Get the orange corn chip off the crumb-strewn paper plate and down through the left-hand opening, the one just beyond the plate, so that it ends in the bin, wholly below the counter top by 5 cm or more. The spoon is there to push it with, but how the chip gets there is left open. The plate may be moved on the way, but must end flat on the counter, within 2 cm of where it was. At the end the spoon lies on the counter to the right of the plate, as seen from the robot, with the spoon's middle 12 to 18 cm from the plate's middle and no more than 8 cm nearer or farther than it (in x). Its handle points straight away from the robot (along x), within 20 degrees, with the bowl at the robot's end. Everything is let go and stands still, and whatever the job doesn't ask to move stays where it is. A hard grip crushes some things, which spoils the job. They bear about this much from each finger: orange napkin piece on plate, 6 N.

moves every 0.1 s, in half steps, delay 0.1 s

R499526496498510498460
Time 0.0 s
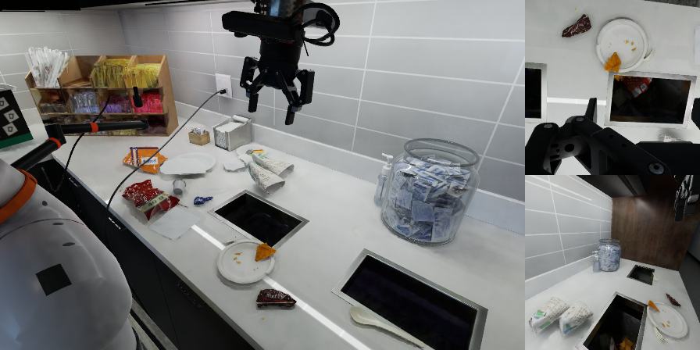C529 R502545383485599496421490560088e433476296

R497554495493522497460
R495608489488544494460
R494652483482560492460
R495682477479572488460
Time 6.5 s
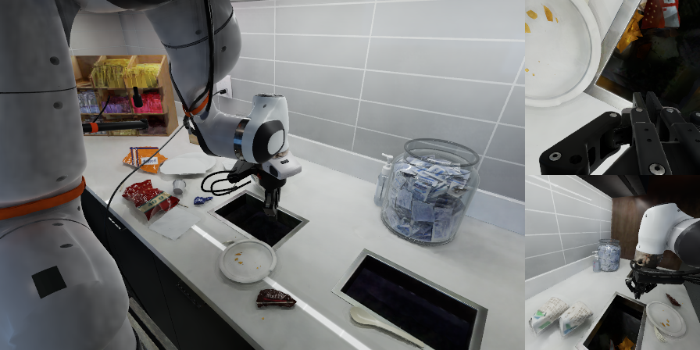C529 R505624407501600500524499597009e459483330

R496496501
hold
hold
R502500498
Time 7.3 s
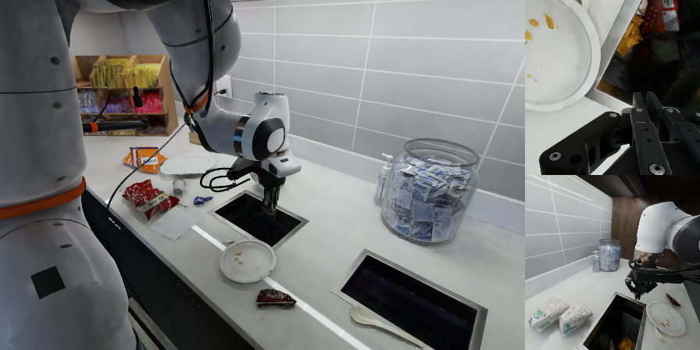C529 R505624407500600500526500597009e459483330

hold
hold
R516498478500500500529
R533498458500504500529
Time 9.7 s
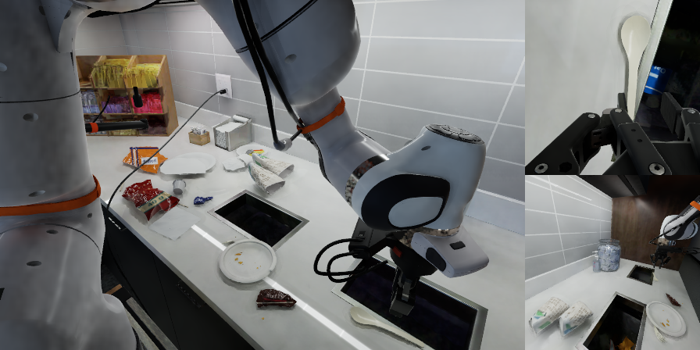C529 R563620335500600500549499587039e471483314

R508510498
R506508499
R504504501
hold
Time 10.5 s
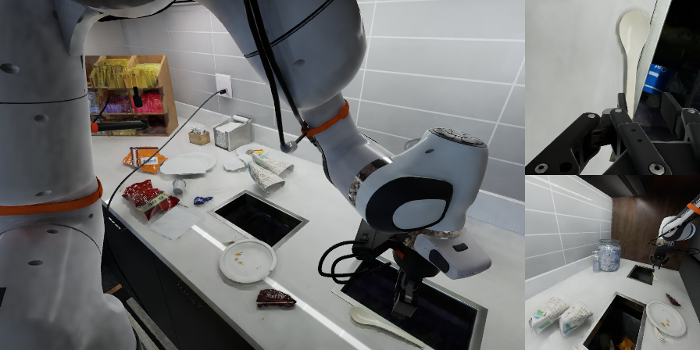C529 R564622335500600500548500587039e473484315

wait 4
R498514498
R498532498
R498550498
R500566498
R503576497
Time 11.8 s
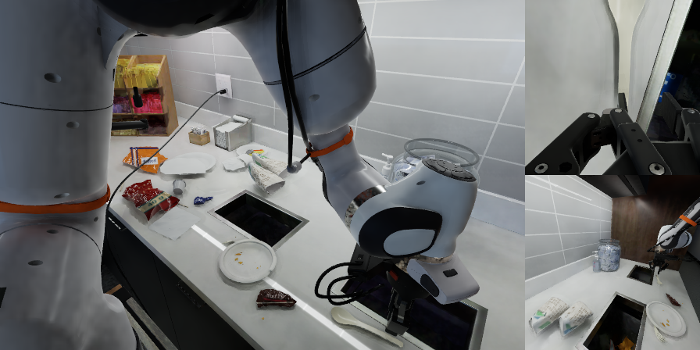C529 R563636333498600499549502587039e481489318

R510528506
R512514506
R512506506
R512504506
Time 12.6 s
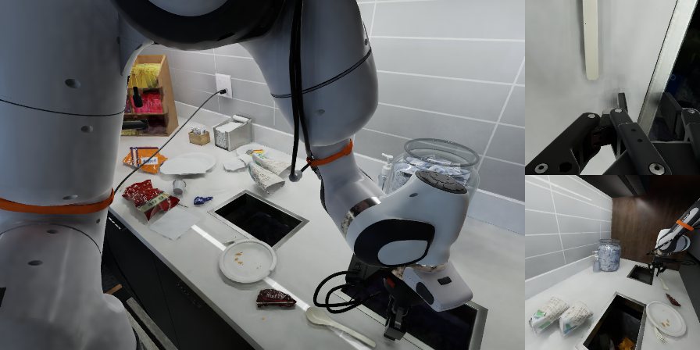C529 R564639334500600500549500587039e483491320

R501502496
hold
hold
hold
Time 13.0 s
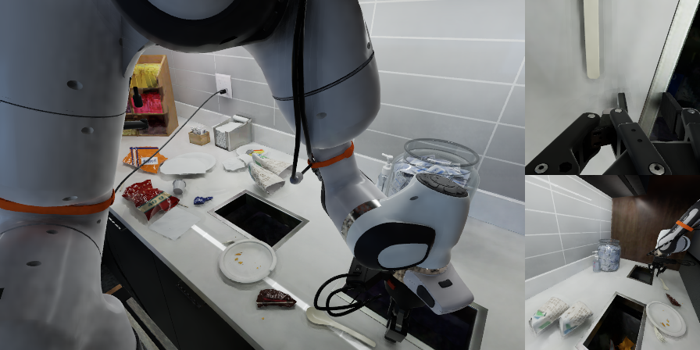C529 R564639334500600500549500587039e484491319

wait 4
R498478500
R498456500
R465442500
R430434497
R388446495
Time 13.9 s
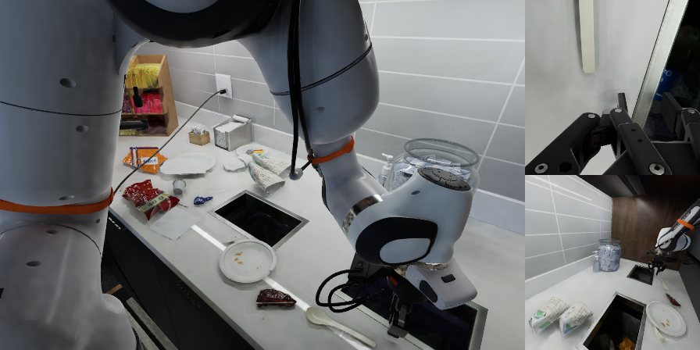C529 R564635335502600501549498587039e480489318

R357462493
R359482491
R375496491
R412514491
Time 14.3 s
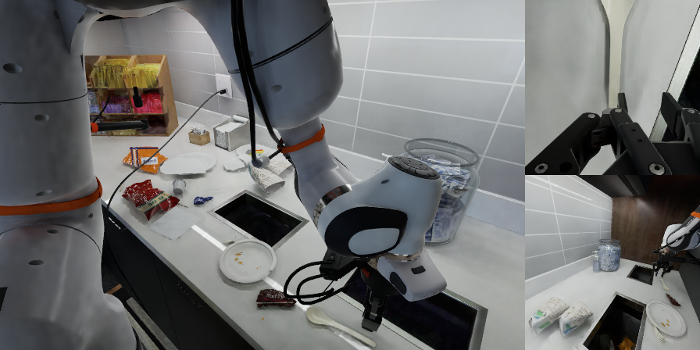C529 R548632335499600501547499588039e472484316

R441528491
R465536491
R478538495
R487530497
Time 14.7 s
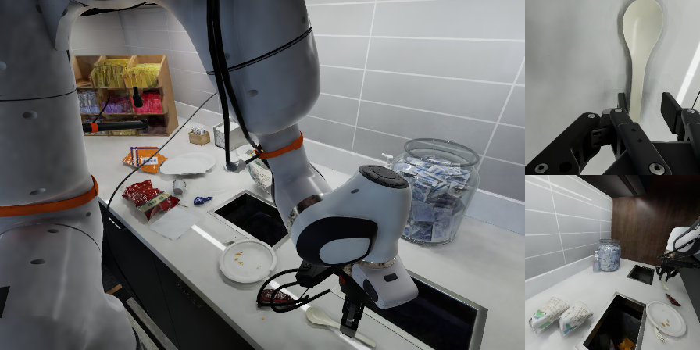C529 R542636334500600501547499588039e470483315

R490520500
R490512502
R491504504
R493502506
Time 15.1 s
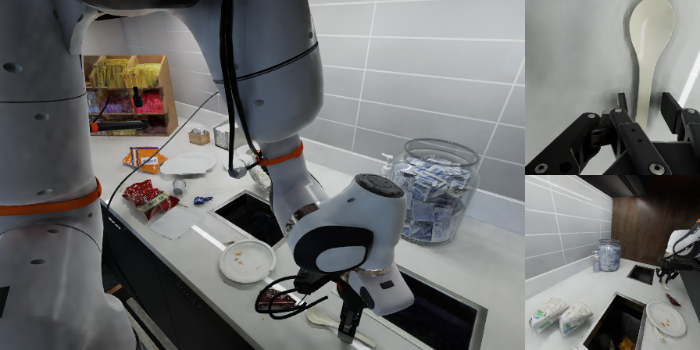C529 R542639333500600500547500588039e472484316

R493502504
R492502502
R493502497
R497500497
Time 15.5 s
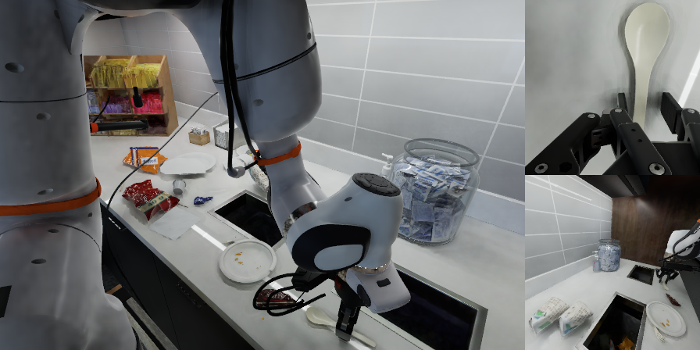C529 R541639334500600500548500587039e472484317

R499498496
hold
hold
hold
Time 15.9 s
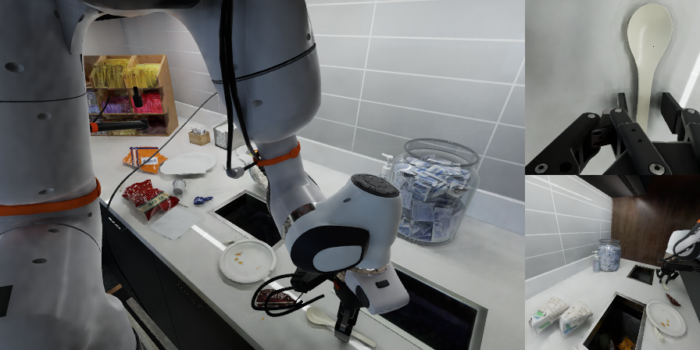C529 R541639334500600500549500587039e472484317

hold
R500498500500498500462
R500498500500498500462
R500498500500498500464
R500498500500498500474
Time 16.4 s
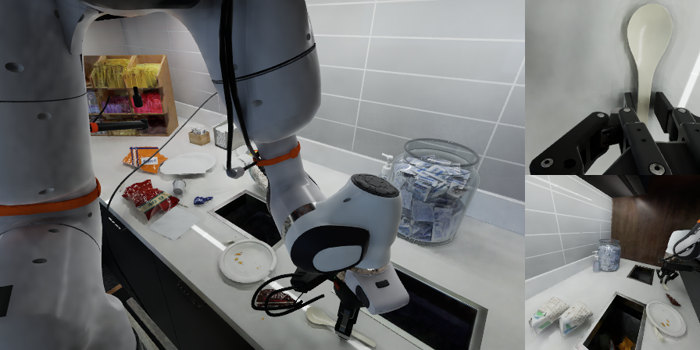C529 R541639334500600500549500587016e472484317

R500498500500498500485
R500498500500498500490
R500498500500498500490
R500498500500498500490
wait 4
R500476498
R500452498
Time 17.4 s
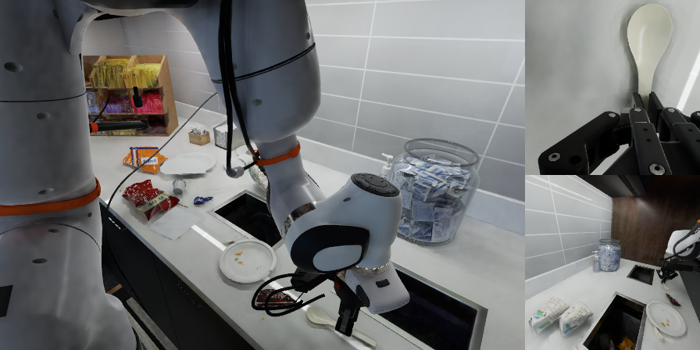C529 R541639334501600500548500588011e470483316

R491428514500486502490
R480412531498472502490
R463428564498442502490
R450452589498416502490
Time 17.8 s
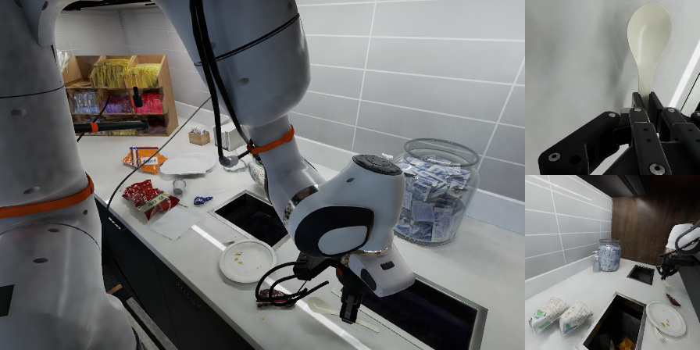C529 R541629338501600500536500593011e464481314

R438478606498398502490
R437494613499390504490
R439502612497386505490
R443502611497384503490
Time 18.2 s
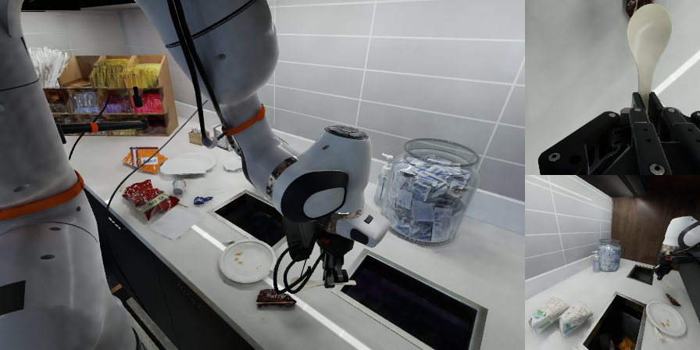C529 R532625356501600501481500598011e458479315

R455508598497394503490
R466514586498404502490
R483528561498434502490
R494542544498460502490
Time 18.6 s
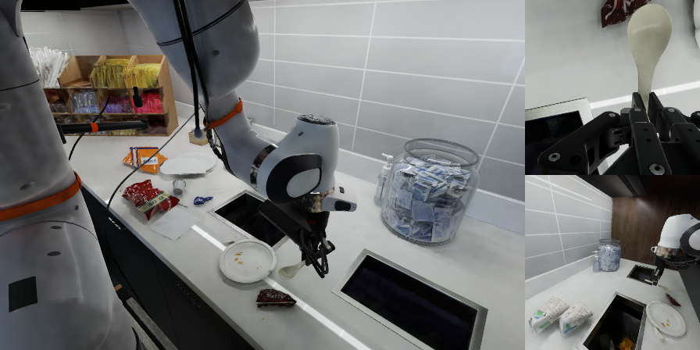C529 R524626369501600501436500576011e458479318

R504558528498480502490
R511568520498490502490
R514570515
R516570515
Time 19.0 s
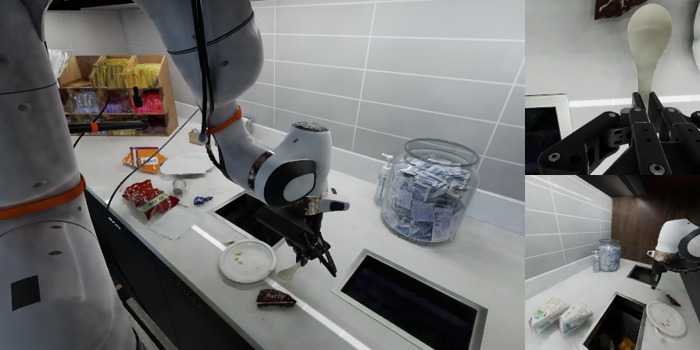C529 R522632371500600500430500571011e461481322

R516552515
R516536515
R516522515
R515514513
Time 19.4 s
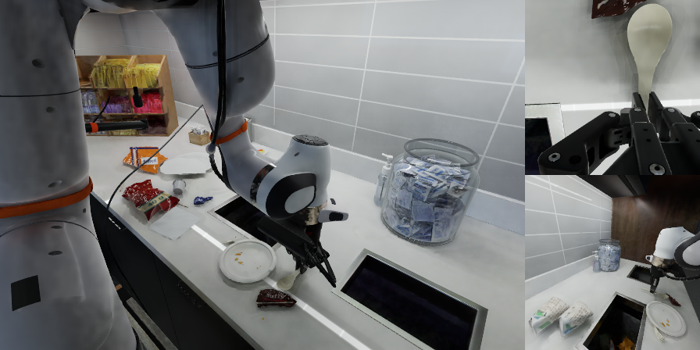C529 R522637371500600500429500571011e466483325

R513512511
R510512510
R506510507
R503506503
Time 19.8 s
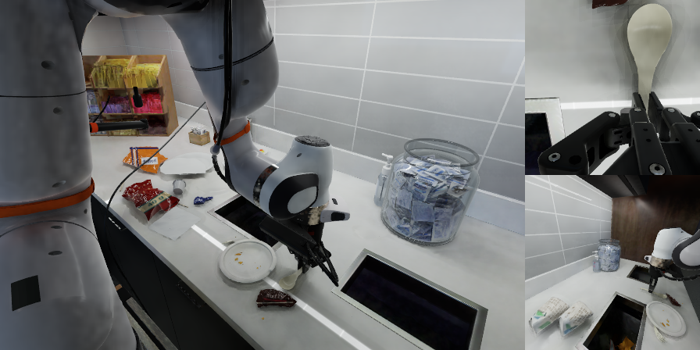C529 R524638372500600500429500570011e467484326

hold
hold
hold
hold
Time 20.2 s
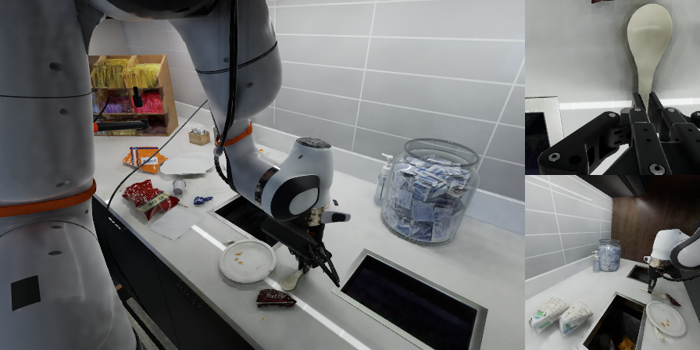C529 R524639373500600500429500570011e468485327

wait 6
R498498498500502500529
R498498498500502500529
R498498498500502500528
R498498498500502500519
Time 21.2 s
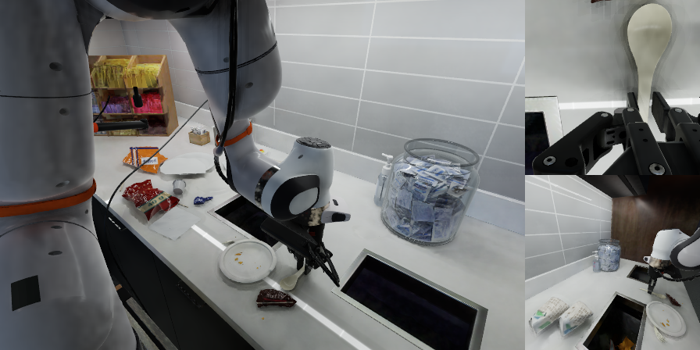C529 R524639373500600500429500570030e468485327

R498498498500502500510
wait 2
R497500497
R497500497
hold
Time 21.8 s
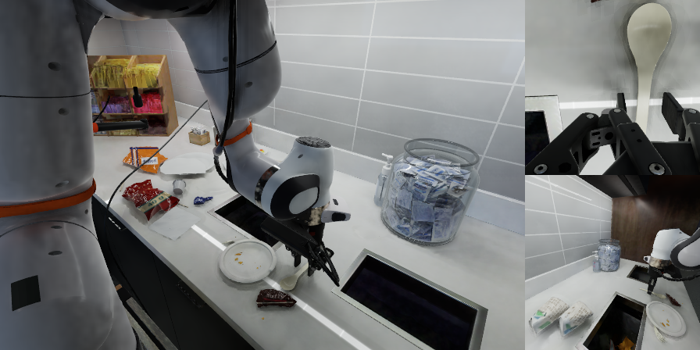C529 R524639373500600500429500571040e468485327

hold
hold
R500486500
R500472500
R500438500
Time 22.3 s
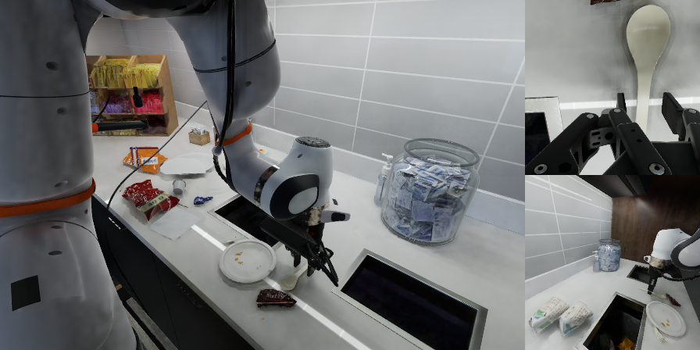C529 R524638373501600500430500571040e466484325

R498410498
R495398497
R495396497
R493416495
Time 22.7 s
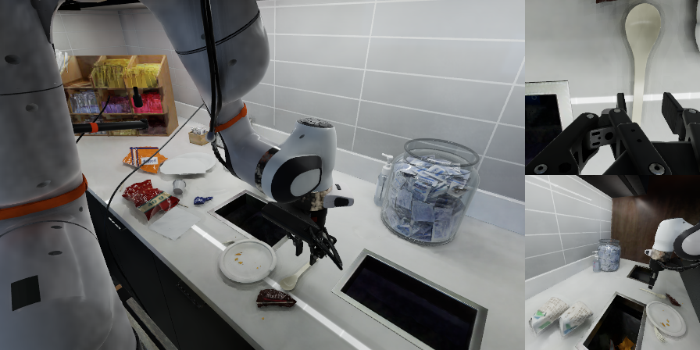C529 R525625373501600500430501571040e459480320

R491438496
R489466496
R491486498
R492498500
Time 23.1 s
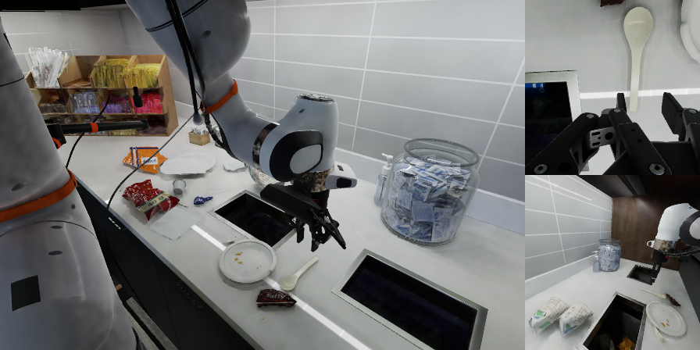C529 R525617372502600500430501571040e453478315

R494502501
R494502501
R495502503
R497502503
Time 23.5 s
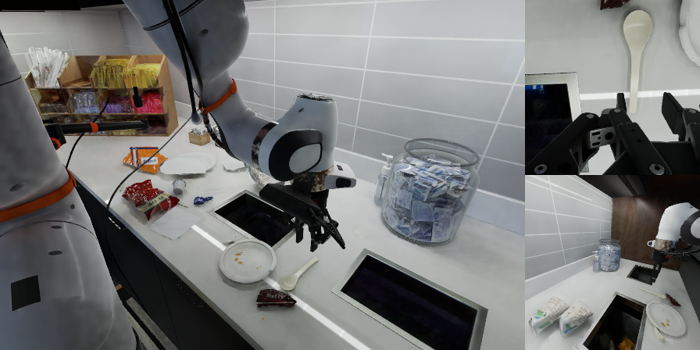C529 R524617372501600500430501571040e453478315

R499500504
R499500506
R501500506
R503500505
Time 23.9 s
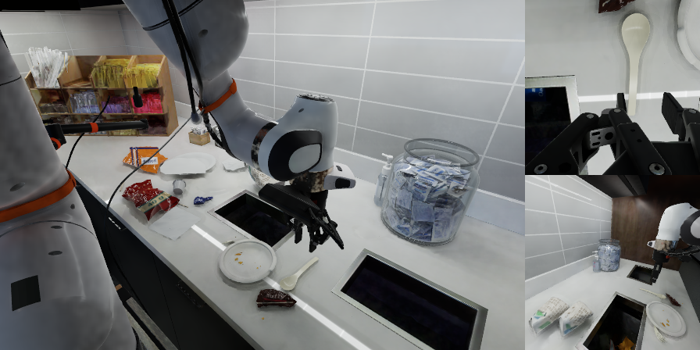C529 R524617372500600500430501571040e453478315

R503498503
R505500503
R503500503
hold
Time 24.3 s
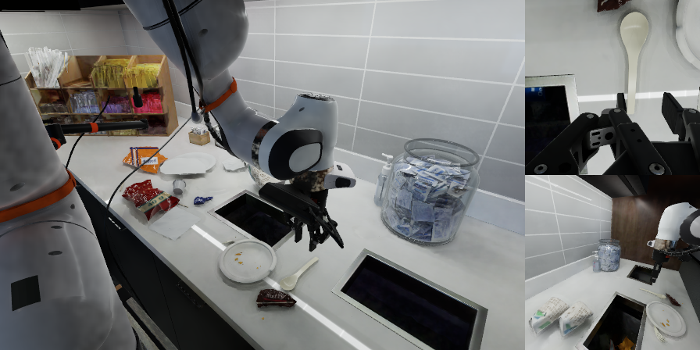C529 R524617372500600500430500572040e453478315

hold
hold
hold
hold
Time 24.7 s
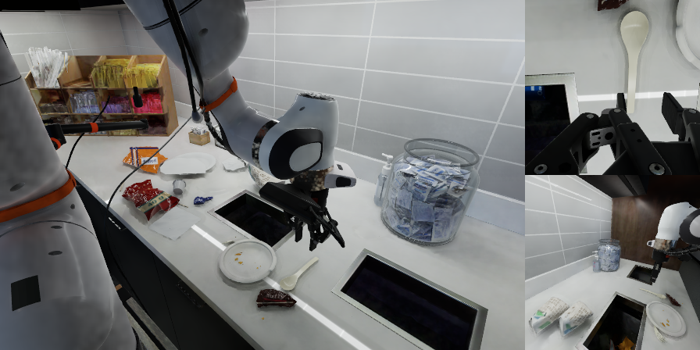C529 R524617373500600500430500571040e453478315

hold
hold
hold
hold
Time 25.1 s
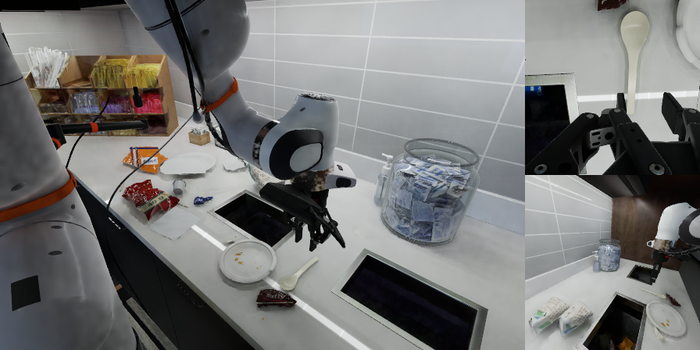C529 R524617373500600500430500571040e453478315

hold
hold
hold
hold
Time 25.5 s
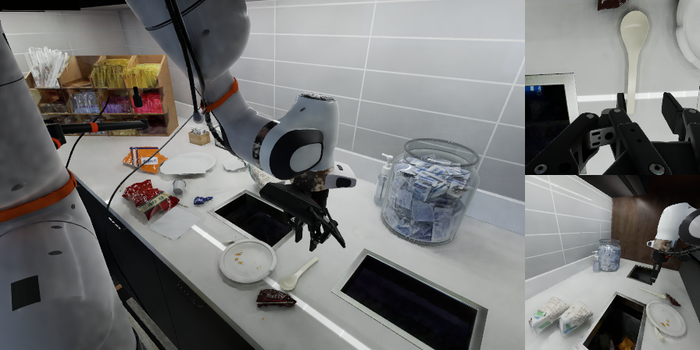C529 R524617373500600500430500571040e453478315

hold
hold
hold
hold
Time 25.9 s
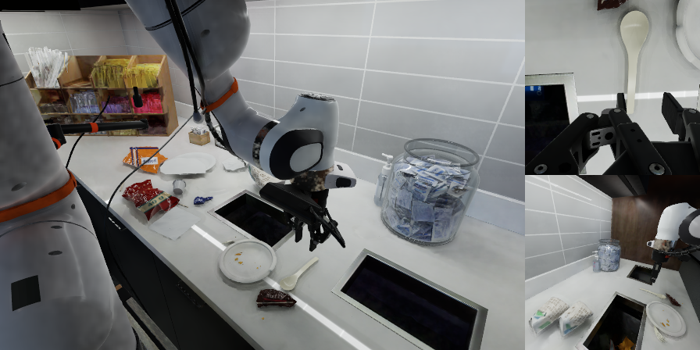C529 R524617373500600500430500571040e453478315

done
